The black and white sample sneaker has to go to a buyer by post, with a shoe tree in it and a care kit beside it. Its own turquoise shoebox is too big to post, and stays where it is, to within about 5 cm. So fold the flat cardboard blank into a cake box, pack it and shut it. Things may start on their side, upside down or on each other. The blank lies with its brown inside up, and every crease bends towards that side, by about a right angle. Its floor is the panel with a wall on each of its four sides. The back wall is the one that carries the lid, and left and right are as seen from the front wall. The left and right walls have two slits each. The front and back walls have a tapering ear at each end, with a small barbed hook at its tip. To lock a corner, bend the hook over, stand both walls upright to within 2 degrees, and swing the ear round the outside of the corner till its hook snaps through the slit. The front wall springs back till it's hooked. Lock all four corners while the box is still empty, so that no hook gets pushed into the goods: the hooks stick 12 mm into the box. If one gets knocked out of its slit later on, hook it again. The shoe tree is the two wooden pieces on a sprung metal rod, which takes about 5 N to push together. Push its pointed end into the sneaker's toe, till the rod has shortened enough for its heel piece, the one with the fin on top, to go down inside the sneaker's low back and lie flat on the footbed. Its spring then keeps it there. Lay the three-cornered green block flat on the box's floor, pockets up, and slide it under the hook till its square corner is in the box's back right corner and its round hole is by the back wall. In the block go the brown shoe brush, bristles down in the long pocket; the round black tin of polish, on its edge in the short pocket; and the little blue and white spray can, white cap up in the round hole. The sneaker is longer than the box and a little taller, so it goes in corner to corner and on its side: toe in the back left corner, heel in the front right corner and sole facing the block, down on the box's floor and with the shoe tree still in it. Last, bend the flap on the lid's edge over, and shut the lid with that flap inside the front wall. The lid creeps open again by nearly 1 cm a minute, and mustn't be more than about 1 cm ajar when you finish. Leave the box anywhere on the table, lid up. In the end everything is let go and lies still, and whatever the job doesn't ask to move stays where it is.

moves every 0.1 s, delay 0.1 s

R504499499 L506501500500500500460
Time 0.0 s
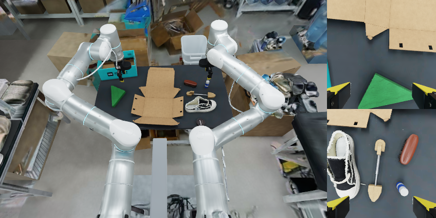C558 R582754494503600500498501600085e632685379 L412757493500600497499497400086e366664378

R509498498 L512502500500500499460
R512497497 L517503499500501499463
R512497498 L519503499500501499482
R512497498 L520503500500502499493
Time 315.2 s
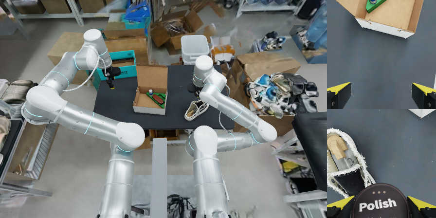C558 R560770463508597524468480593070e637733358 L397748468500600500512500401085e372641348

R495505512501497491490
R495505513501497490490
R497505514501498489490
R495505514500497488490
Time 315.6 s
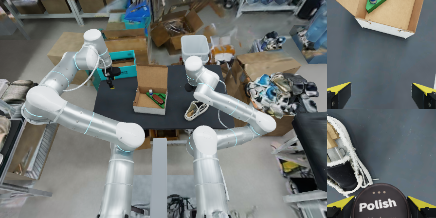C558 R559770468521594527462482591070e636726368 L397748468500600500512500401085e372641348

R496505510500497491490
R496506511500497491490
R498506513501498489490
R496507514501497487490
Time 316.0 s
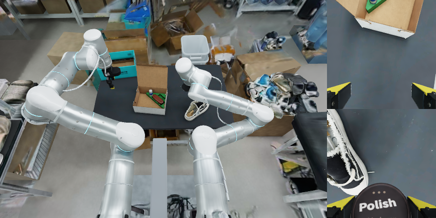C558 R559771473534589530457486589070e633719378 L397748468500600500512500401085e372641348

R495508513500497487490e486474532
R496509513499497488490e485476530
R498508515500498489490
R498507511500499492490
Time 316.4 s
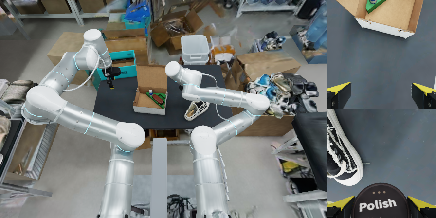C558 R557773479547582532453493588070e628711390 L397748468500600500512500401085e372641348

R498510508499499495490
R499511509
R500514510
R500514510500500498490
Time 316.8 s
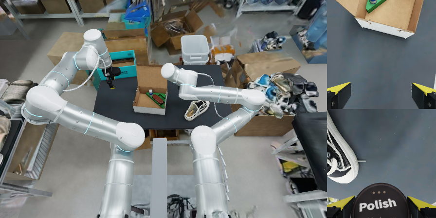C558 R556776482551579533451495587070e624709395 L397748468500600500512500401085e372641348

R500514510
R499515509499500498490
R500514510499500497490
R500513509
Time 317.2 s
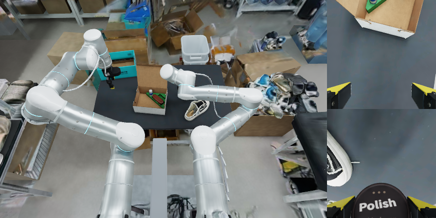C558 R556780486553578533451496587070e623709398 L397748468500600500512500401085e372641348

R500515506
R501516503500500498490
R502518502
R501519501499500497490
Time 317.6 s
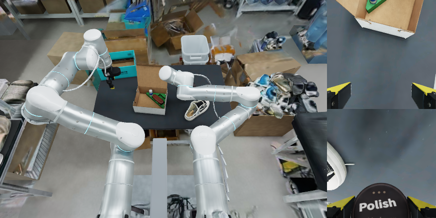C558 R555785489554577534450497587070e621709400 L397748468500600500512500401085e372641348

R502518502499500497490e494495508
R501518502
R502517502500500497490
R503516502
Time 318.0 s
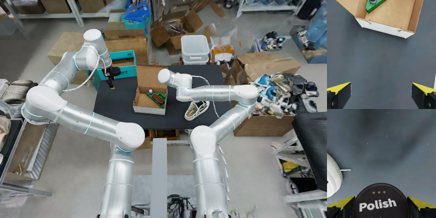C558 R555791489556575534450498587070e619708403 L397748468500600500512500401085e372641348

R501512501
R502511501
R501511501
R502513500
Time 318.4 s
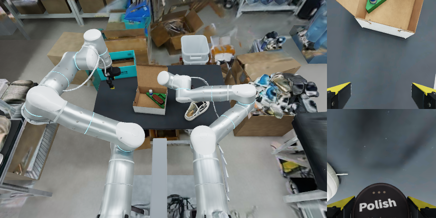C558 R555795490557575534450499587070e618708404 L397748468500600500512500401085e372641348

R502512501
R502511501
R502510500
R501509500
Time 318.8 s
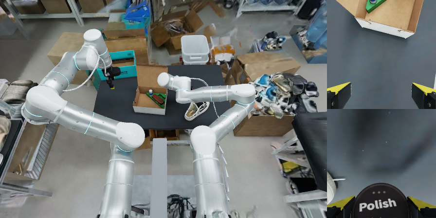C558 R555799490557574534450499587070e617708405 L397748468500600500512500401085e372641348

R501509500
R501508501
R501507500
R501506500
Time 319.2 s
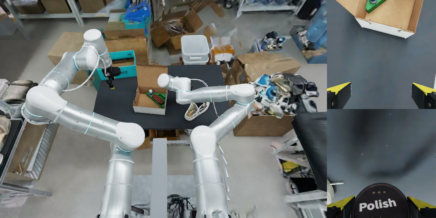C558 R555801490558574534450499587070e617708405 L397748468500600500512500401085e372641348

R500506500
R501506501
R501506501
R501505500
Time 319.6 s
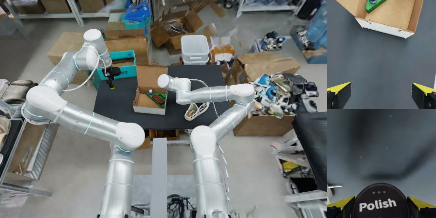C558 R555803490558574534450499587070e616709405 L397748468500600500512500401085e372641348

R500505500
R500505500
R501505500
R501505500
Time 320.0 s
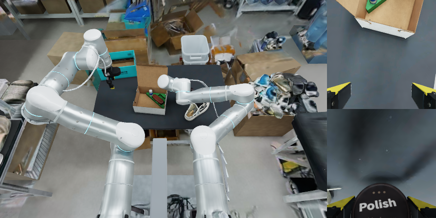C558 R555804490558574534450499587070e616709405 L397748468500600500512500401085e372641348

R501505500
R501505500
R501505500
R501505501
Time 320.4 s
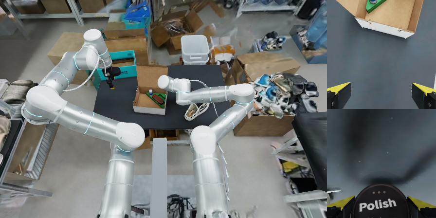C558 R555805490558574534450499587070e616709406 L397748468500600500512500401085e372641348

R501504501500500500516
R501503500500500500516
R501502500500500499514
R501502500
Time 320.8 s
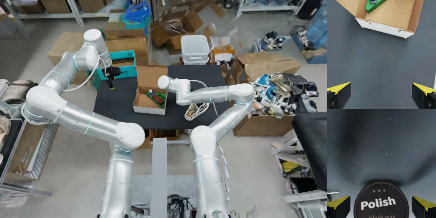C558 R555806490557574534450499587084e616709406 L397748468500600500512500401085e372641348

R501502500
R502502500
hold
hold
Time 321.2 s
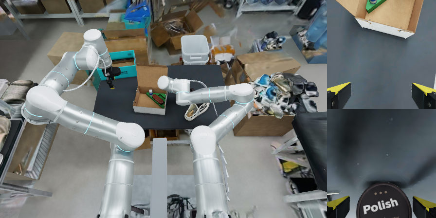C558 R555806490558574534450499587085e616709406 L397748468500600500512500401085e372641348

hold
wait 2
R497495498
R494490496
R490486496
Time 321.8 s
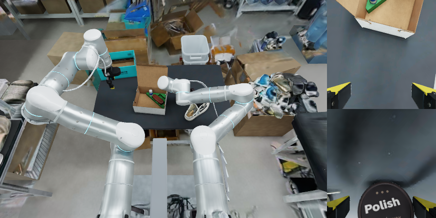C558 R556806490559574534450500587085e616709406 L397748468500600500512500401085e372641348

R487485496
R487485496
R488486495
R490485497499499502500
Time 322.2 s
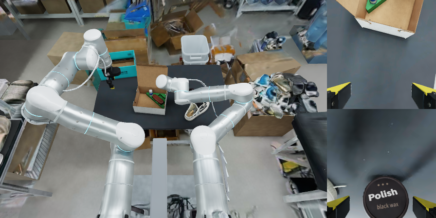C558 R553801488559573533451500587085e615709407 L397748468500600500512500401085e372641348

R493484499
R496482501500499501500
R497482500499498501500
R496483500
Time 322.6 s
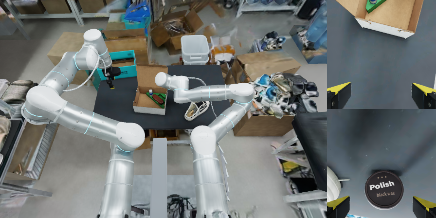C558 R551795488558575533449501586085e615709406 L397748468500600500512500401085e372641348

R497483500499499501500
R497487500494493501460
R498490501489488502460
R501491501488488503473
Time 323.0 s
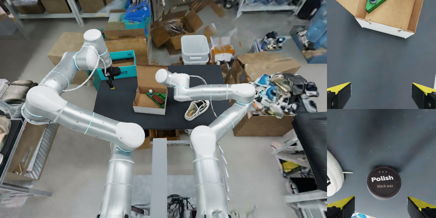C558 R550791488556576532444506583071e616708405 L397748468500600500512500401085e372641348

R502490503489488503493
R502490504489488503500
R502491503489488504500
R502490504490487504500
